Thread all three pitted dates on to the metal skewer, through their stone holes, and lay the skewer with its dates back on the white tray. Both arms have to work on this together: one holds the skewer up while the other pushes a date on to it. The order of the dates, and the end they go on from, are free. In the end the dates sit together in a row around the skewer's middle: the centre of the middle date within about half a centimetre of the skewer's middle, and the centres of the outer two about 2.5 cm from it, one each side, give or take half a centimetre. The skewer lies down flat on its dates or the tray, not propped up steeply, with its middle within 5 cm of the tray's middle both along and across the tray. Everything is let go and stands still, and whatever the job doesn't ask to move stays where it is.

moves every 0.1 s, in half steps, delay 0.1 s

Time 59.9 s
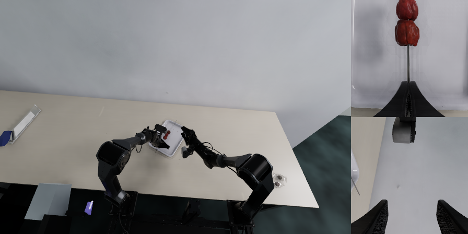C552 R508683369441505580495400502053 L474720365516595527589498454001

R502508500 L501522508
R502508500 L498522504
R502508500 L498520500
R502508502 L496520496
R500506502 L495522494
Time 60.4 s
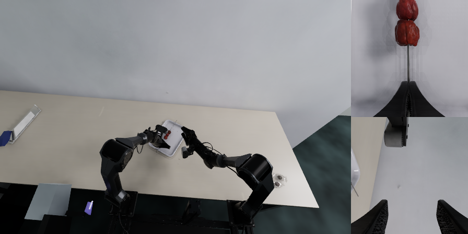C552 R508683369440505580495400503053 L475724368517594529589499454001

R500504502 L493522495
L495518494
L495512492
L495508492
L495506492
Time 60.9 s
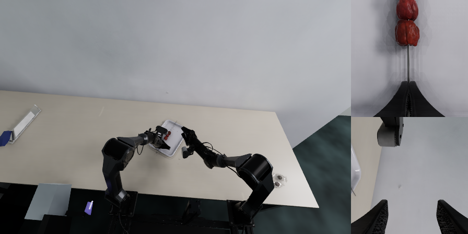C552 R508683369441506580495400503053 L475726368516594529589499454001

L495504492
L495504492
L495504492
L495504492
L495504492
L495504492
L495504492
L495504494
L495504494
L497504494
L498502496
L496502496
L495504494
L497504494
L496502496
L496502496
L495504494
L495502494500502502526
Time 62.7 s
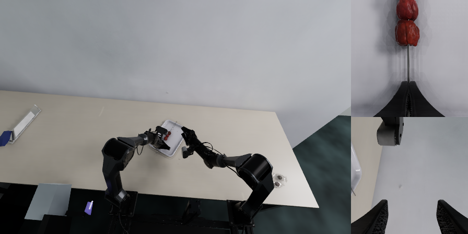C552 R508684369441506580495400504053 L475726367516594529588499453001

L495502494500502502526
L498502496500500502517
hold
hold
hold
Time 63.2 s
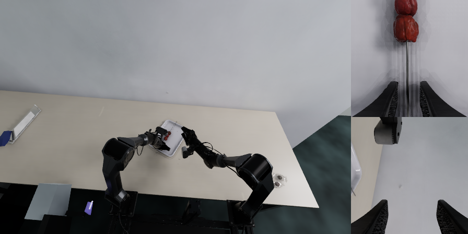C552 R508684369441506580495400504053 L475727366516594529588499453025

hold
L496478496
L491460489
L488436479
L483422469
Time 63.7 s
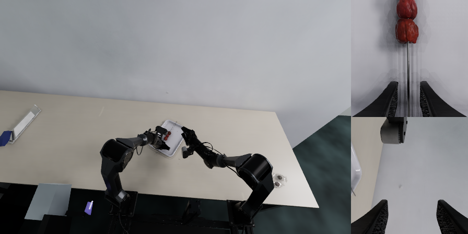C552 R508684369441506580495400504053 L474723366516594530588500453025

L481426468
L481436472
L486460481
L491478491
L496488496
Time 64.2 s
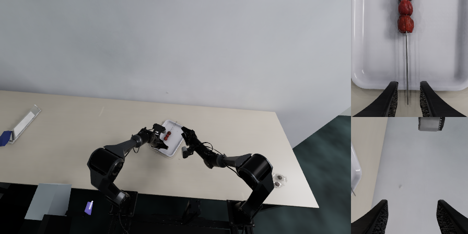C552 R508684369441506580495400504053 L472712361516594530588500453025

L496490500
L496490500
L498490502
L498492500
L498492500
L496492500
L496492502
L496492502
L498492500
L498492500
L498492500
L496492502
L496492502
L498492502
L498492502
L498492502
L498492502
L498492502
L498492502
L498494502
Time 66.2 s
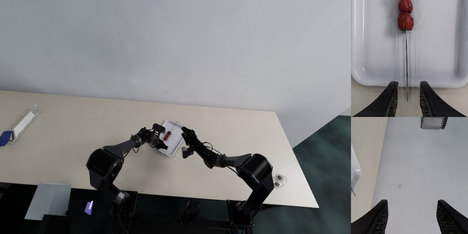C552 R508684369441506580495400504053 L472711361516594529588500453025

done
